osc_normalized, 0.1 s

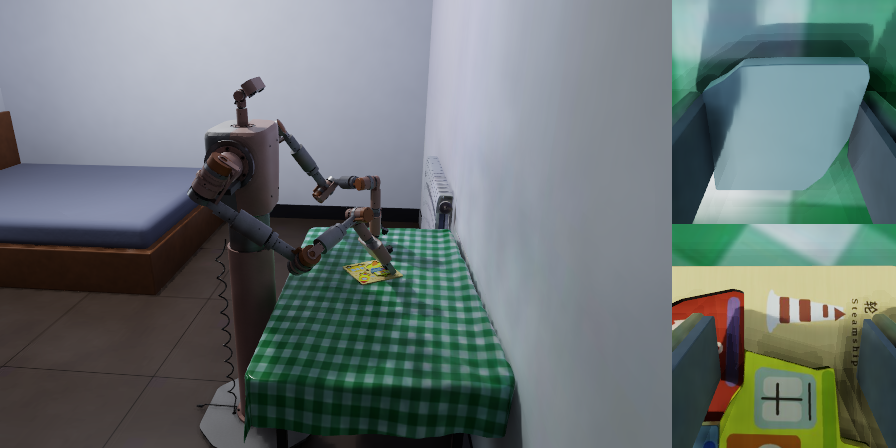R 539 29 23, 51 25 -83, 48 -88 3, 44. L 476 271 15, 2 -2 -100, -1 -100 2, 40. Camera 513 -1776 863, -10 93 -34, 99 10 0

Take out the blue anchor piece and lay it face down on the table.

[-0.002, 0.000, -0.001, 0.000, 0.000, 0.000, 0.05, 0.000, 0.000, 0.000, 0.000, 0.000, 0.000, -0.39]
